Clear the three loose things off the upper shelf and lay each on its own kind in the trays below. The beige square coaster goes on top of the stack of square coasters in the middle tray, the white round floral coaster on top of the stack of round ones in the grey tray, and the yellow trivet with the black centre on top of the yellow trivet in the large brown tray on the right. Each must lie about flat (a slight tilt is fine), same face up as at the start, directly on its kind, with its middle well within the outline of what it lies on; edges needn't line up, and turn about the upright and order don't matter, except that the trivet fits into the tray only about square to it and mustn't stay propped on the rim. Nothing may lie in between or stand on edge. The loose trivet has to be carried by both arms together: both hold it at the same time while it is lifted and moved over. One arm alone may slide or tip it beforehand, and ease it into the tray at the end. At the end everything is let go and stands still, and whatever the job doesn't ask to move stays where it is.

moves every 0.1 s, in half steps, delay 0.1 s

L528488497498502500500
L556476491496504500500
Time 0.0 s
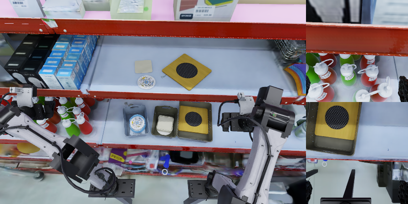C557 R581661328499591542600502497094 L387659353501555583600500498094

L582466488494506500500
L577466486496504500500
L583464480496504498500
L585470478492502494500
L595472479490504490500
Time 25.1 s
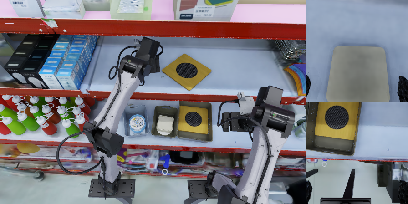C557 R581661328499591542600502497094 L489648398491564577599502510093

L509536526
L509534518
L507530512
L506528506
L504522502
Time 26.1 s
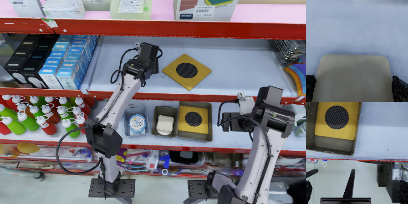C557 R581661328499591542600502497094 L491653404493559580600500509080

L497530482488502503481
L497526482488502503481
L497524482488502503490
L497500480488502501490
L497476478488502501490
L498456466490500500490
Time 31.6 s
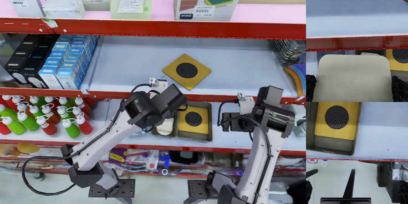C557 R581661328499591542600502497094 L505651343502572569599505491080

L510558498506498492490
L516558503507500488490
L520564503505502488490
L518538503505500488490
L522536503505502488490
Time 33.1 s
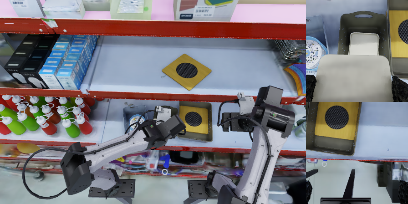C557 R581661328499591542600502497094 L513692343508574567599502486080

L523562517
L519548523
L517534529504502494490
L513536527
L509536524
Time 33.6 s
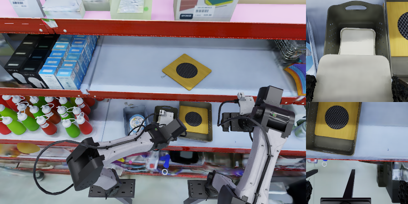C557 R581661328499591542600502497094 L516703346510574566599501484080

L509530520
L505526518
L503524516
L501524514
L501526514
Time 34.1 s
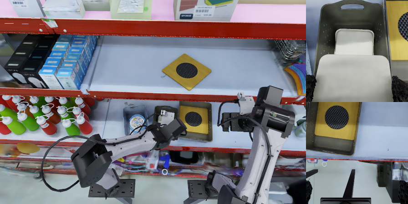C557 R581661328499591542600502497094 L518706348511574567599500483080

L499526512
L496522510
L496516508
L496512506
L494512504
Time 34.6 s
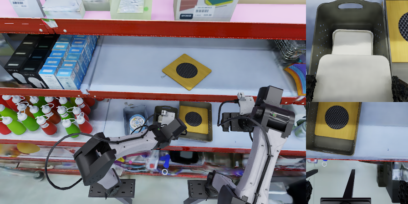C557 R581661328499591542600502497094 L519708350512574567599500483080

L492512504
L492512504
L494510502
L496508500
hold
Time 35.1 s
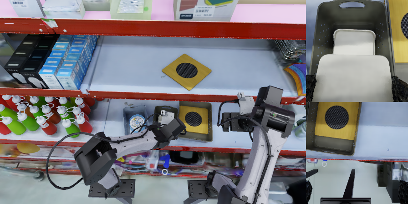C557 R581661328499591542600502497094 L518709350511574566599501483080

hold
hold
hold
L503512524
L506526548
L509538564500502500490
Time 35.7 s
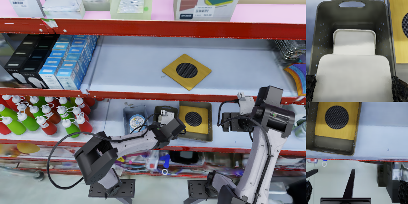C557 R581661328499591542600502497094 L517712353510575566599502484080

L517534565
L524510545504506494490
L530502541506506492490
L532500541508506492490
L528500541506504492490
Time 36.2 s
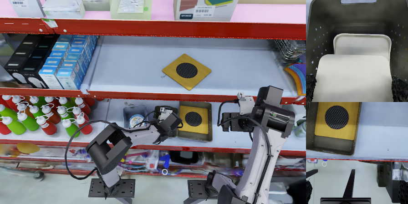C557 R581661328499591542600502497094 L517721360508576564599504483080

L526500539506504494490
L528492535508504492490
L530490533508502492490
L528490531508502492490
L525486525508502492490
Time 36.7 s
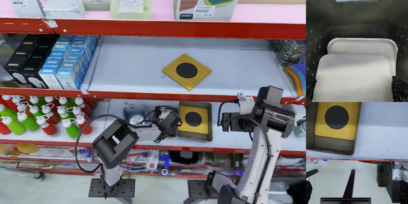C557 R581661328499591542600502497094 L517726364509577564598504482080

L523488523506502492490
L519492519504502494490
L519498519504500494490
L517500517
L515498513
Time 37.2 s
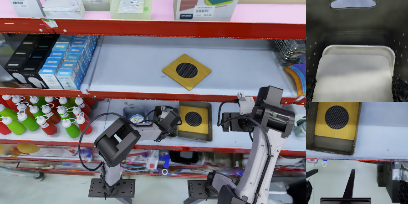C557 R581661328499591542600502497094 L519727366511575566598502482080

L512498509
L510498506
L508498506
L508498506
L508496506
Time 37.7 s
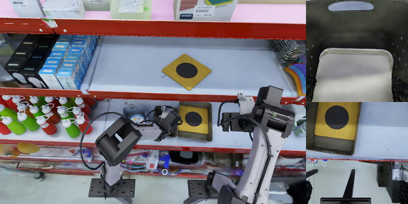C557 R581661328499591542600502497094 L520727367511574566598501482080

L506498504
hold
hold
hold
hold
hold
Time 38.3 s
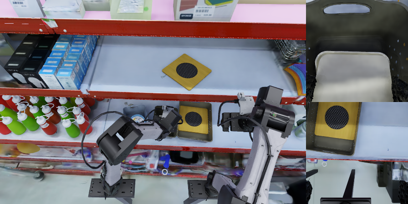C557 R581661328499591542600502497094 L521727367512574566598500482080

L498498498500500500514
L498498498500500500508
L498498500500500500506
hold
hold
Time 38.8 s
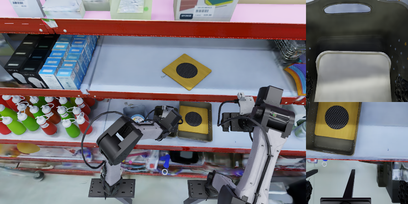C557 R581661328499591542600502497094 L521727367512575566598501482088

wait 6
R488482509507510512491 L502474500
R477462517511520523491 L504450502
R465444526518528533486 L504426492
R455438530518530541491 L503404482
R455448524516528541486 L498410456504502496500
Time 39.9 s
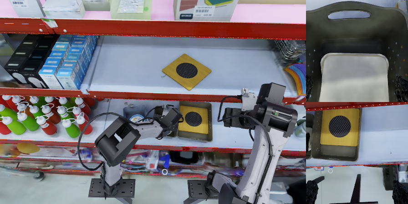C557 R580656331497588548599509489079 L520722367511575565598502482088

R457454520512526539490 L491424436502504496500
R461460516512524537495 L490440418500506496500
R469468514509518530500 L485468433
R471468513509518528491 L479482431496506498479
R469460518511518527491 L478484427496508498479
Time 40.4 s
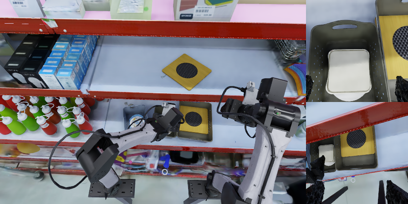C557 R574649335490582556592529475064 L520705358519572567597497476078

R467452524513520529495 L480472413496512494490
R467452532516524531490 L490452414497518488478
R466456538514524531490 L492446420497522484478
R468458540513524529495 L493458430495522486488
R470462551511524525495 L493458438493526488500
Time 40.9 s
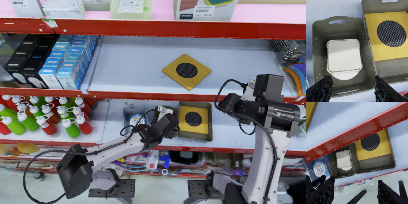C557 R567643338483578561583544467050 L518692345532568565593488466046

R471470561509526522495 L497454446494528490500
R475474565507526518500 L500448452496530490500
R477482573503528516500 L504430466497528488500
R478486579501530512500 L509410478499528486500
R474490583501528512500 L507398488501526484500
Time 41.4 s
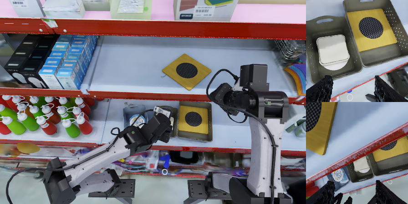C557 R560642347480577560575552459046 L518683338545568558587481454046

R485490565502524508500 L505426488501522488500
R485492567500522506500 L505430484499524488500
R479494571498522506500 L505428482499526488500
R468500584496520506500 L507406486499526486500
R479506565494518504500 L509422486501522486500
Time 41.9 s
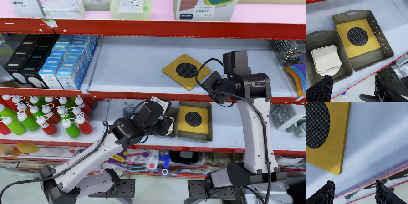C557 R552644361482580557567552448046 L517665338557563553579474444046

R494500540500514502500 L511428485499524488500
R505490518504512502500 L509436488498526490500
R506484508506508500500 L510418492497528488500
R504484506508506500500 L514438489500524490500
R504484506508506498500 L514444497498526490500
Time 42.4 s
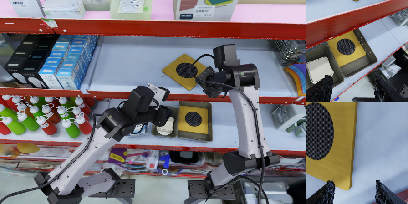C557 R551646365482582555564552443046 L517650339567557548571469437046

R504486506506506498500 L514446509496526490500
R504486506506504498500 L513448517498522490500
R502488506506502500500 L515456529500522490500
R500496504 L516468541498524492500
L516476541500520492500
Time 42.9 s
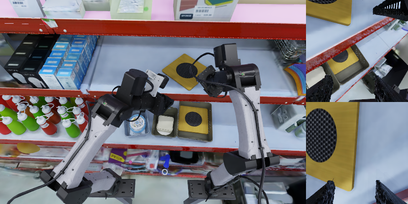C557 R552644365485581557563552443046 L517639345574553541564465431046

L516492551500518494500
L516500551500516496500
L515496571502514494500
L514498551502512494500
L514504551502510496500
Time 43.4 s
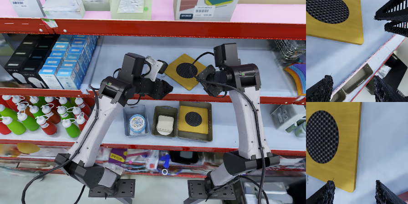C557 R552643366485580558563553444046 L517640360575554538561463430046

L517498557504510494500
L516496577504510494500
L513502563502508496500
L513508563502508496500
L513506563502510496500
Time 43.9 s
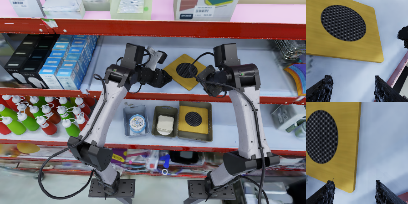C557 R552644366485580558563553443046 L518641372576553537561463430046

L514502575504508496500
L513510561500508496500
L512516549498508496500
L512512539498508496500
L512506539500508496500
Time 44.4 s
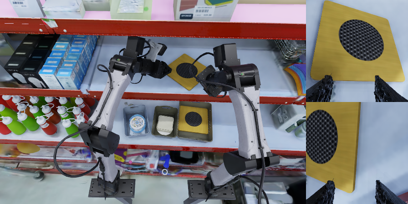C557 R552644366485580557563553443046 L518642385576552538560464429046

L512508533498508496500
L511512527496508498500
L511514521496508498500
L509514518496506498500
L509516516496506498500
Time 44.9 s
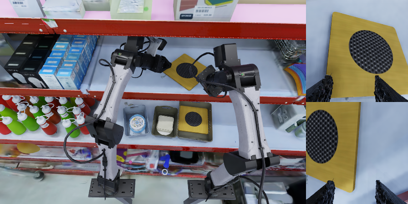C557 R552644366485580558563553443046 L518642392577552538560465428046

L509514518496506496500
L511514519496506496500
L511514516496506496500
L510514510496506498500
L510514504496506498500
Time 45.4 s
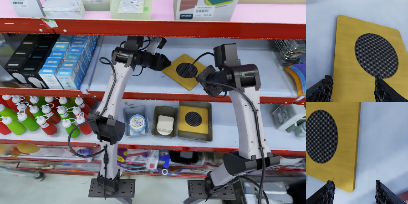C557 R552644366485580558563553443046 L518642395577552538560464428046

L510510502496506496500
L510512504496506496500
L510512504496506496500
L510510504498506498500
L506508502
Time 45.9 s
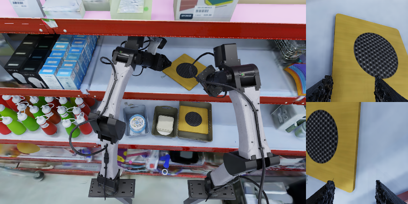C557 R552644366485580558563553443046 L519644395578552536558463428046

hold
L502496498
hold
hold
hold
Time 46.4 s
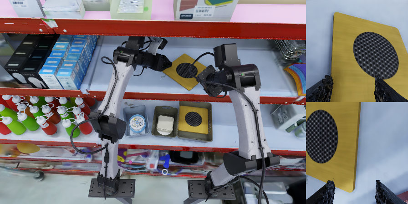C557 R552644366485580558563553443046 L520644395579551535557463427046

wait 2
R498506506 L500506506
R495512512 L501516512
R491516516 L501522516
R491516520 L503528522
R491514522 L503534526
R493512524 L503538530
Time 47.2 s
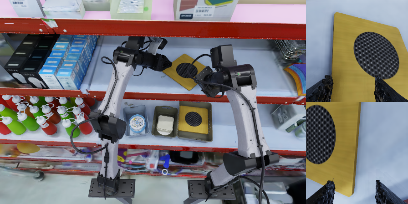C557 R550647367484581556564552443046 L519644395578551535557463427046

R493510524504504500500 L506538532
R495510524504506500500 L506534534
R499514524502506500500 L506532532
R503518524502506500500 L505532530
R505520522502506498500 L505532524
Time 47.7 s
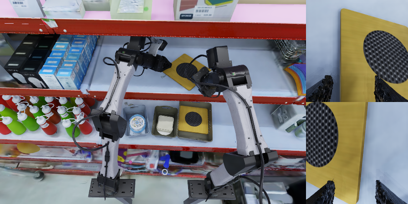C557 R548650370483581557564553444045 L520649399578552534557462427046

R507522516502506498500 L505534520
R508526508498506498500 L505532516
R508532508496506498500 L500536510
R499532516494506496500 L508536494494498502500
R489534525492506496500 L515536481492496504500
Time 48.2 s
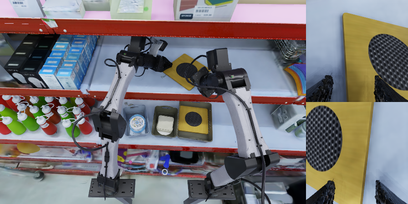C557 R548650372482577561563557447045 L521651401581548535554464424046

R483532529490506496500 L523536473490496504500
R482532535488506497500 L525534469488494507500
R486532535488506497500 L528534465484494507500
R491530528488506497500 L528530463484496507500
R497528520488506497500 L524528467484496505500
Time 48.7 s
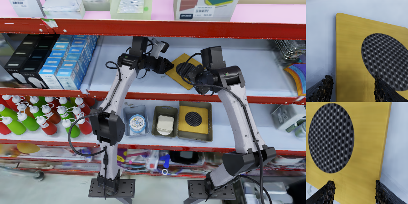C557 R544650375482577562563557448045 L523651399580547537555467423046

R497526518488506495500 L519526469484494505500
R495524520488504497500 L522526467484496505500
R495518520490504496500 L520518467482498505500
R495510520492504498500 L520512467482500503500
R495510518494504498500 L520512467484500503500
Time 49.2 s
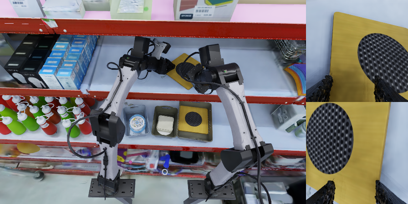C557 R544650375484579559563554445045 L524651399579548539557468425046

R495510518 L520512467484502503500
R495510518 L520512467484502501500
R495510518 L520510467484502501500
R495510518 L522512467484502501500
R495508518 L522512467484504501500
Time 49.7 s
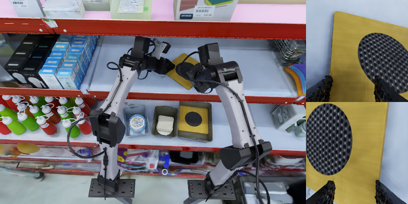C557 R544650376485580558563553443045 L524651399578549540559467426046

R495508516 L521510469486504501500
R495508516 L521510469488506501500
R495508516 L521510469488506499500
R495508516 L519510469488508499500
R495508516 L519510469488508499500
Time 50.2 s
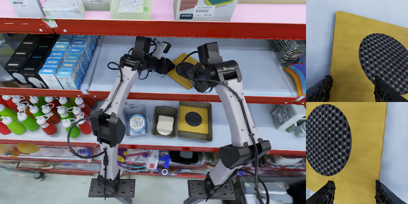C557 R544650376486580558563552443045 L524651399576550541560467427046

R489494519504496504500 L520496467486516495500
R485478521508494508500 L520484467482522493500
R483478517514480501500 L510484457482514495500
R479476515520466497500 L501488446486506499500
R477476511526454493500 L491490434486498501500
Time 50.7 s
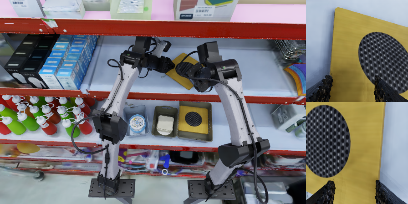C557 R544650376486581557566550444045 L523651398575554538561464430046

R472474509530446491500 L482482427488492503500
R470472509532444490500 L482480427486486505500
R467472512532442490500 L485480431486482505500
R465472512532442492500 L489478436486478503500
R461470512534442492500 L489476440484474499500
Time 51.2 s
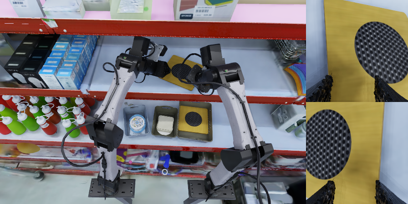C557 R544650375480579559583545467045 L517651390565563543573463443046

R456468510534442494500 L489472444484470497500
R452468506534442496500 L490470448484468495500
R446458501534446500500 L488460455492474490500
R440448493534450502500 L486450461499480486500
R431432483534458508500 L480436467511490483500
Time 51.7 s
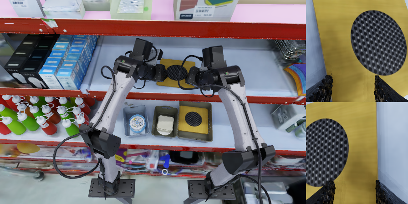C557 R542650377475575562592539490045 L512650380553571546584459465046

R425418472535464512500 L475422475521498483500
R422414458535468514500 L473418475527504483500
R424412450535470514500 L473420475531508480500
R431424441533474514500 L478432465531512480500
R437434439531478513500 L484436461533516480500
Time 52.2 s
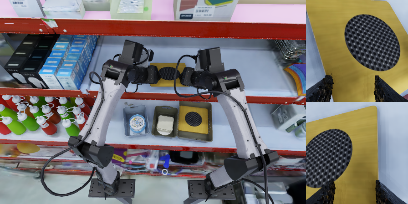C557 R533643372468567567592539505045 L503644372552569550585458470046

R443444435529482513500 L488434461537518480500
R447444434529486515500 L492432464541518480500
R455450434529486517500 L498434466545518480500
R463452434531488517500 L504434464549518480500
R469460439529488517500 L513438469549518480500
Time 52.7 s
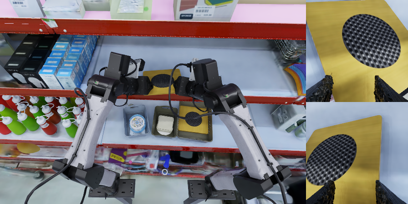C557 R527641360465560571592537514045 L497643359555565552583457466046

R475464447529488517500 L515442477549518480500
R478474465523490517500 L520450495545516480500
R481482479519490515500 L522462509539516484500
R488486491517492513500 L515470519533512486500
R496486494515494511500 L505476524530508491500
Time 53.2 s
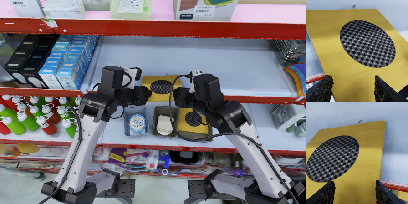C557 R527643353464555575592536518045 L496643354559557557580457459046

R494478492515492513500 L505474522526508491500
R498480492513494511500 L497478524524506493500
R504484492510494510500 L493484524522502495500
R508488492508496508500 L489486525522502497500
R512492491508496506500 L485488525522500499500
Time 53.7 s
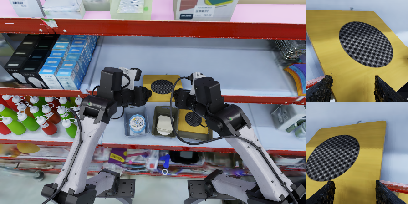C557 R527643354463552577591538518045 L496644354562554557579457456046

R512496489506496504500 L481490525520498499500
R516498489506498504500 L477490527520496501500
R518498491506498502500 L475484529524494501500
R516492491506498502500 L475476529526492501500
R514488491508498502500 L479474527526494501500
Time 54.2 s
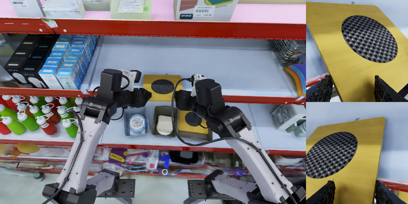C557 R528645353463552577591538518045 L496646354563555555578455456046

R510486492508496502500 L479474527524492501500
R510486492508498502500 L479474529524492501500
R510486492508498502500 L479474529524492501500
R512486491508498502500 L483474525522494501500
R510488492508498502500 L489474525520496501500
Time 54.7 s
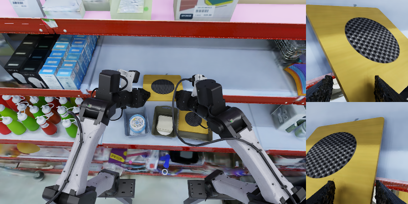C557 R529645353462551577590539519045 L494646355562553558578457455046

R506492496 L493478520516496501500
L497484516512496501500
L496490510508498500500
R498504502 L498494504
R498504502
